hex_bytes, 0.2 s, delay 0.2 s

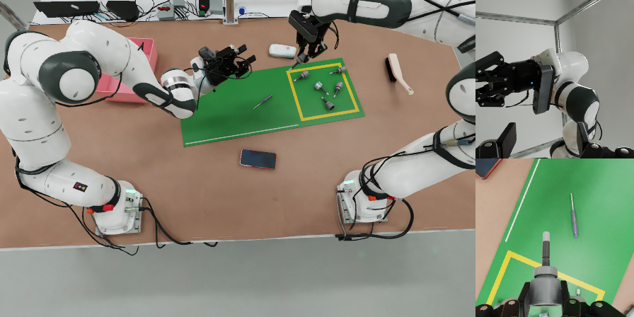R 262 730 655, -10 99 -13, -56 5 82, 33. L 46 653 600, 82 -54 18, -53 -84 -11, 64. Camera 1018, 1 95 31, 100 -1 0

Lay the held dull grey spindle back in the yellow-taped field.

7337AB89882483B765FFF80080080080080080046C
